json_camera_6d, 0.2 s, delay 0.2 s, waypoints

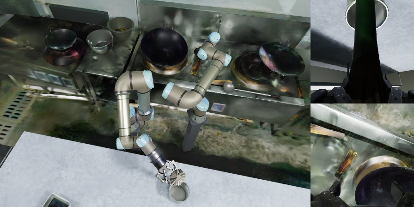R 386 -419 1670, -9 13 99, -99 10 -10, 88. L 111 451 1162, 62 78 3, 74 -60 31, 60. Camera 1561, 0 -56 -83
{"right": {"position": [0.386, -0.419, 1.670], "rotation": [0.114, 0.986, -0.120, -0.990, 0.103, -0.101], "gripper": 0.088}, "left": {"position": [0.111, 0.451, 1.162], "rotation": [-0.265, 0.170, 0.949, 0.738, -0.598, 0.313], "gripper": 0.060}}

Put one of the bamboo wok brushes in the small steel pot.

{"right": {"position": [0.386, -0.419, 1.670], "rotation": [0.114, 0.986, -0.120, -0.990, 0.103, -0.101], "gripper": 0.088}, "left": {"position": [0.119, 0.450, 1.161], "rotation": [-0.280, 0.182, 0.943, 0.725, -0.604, 0.332], "gripper": 0.021}}
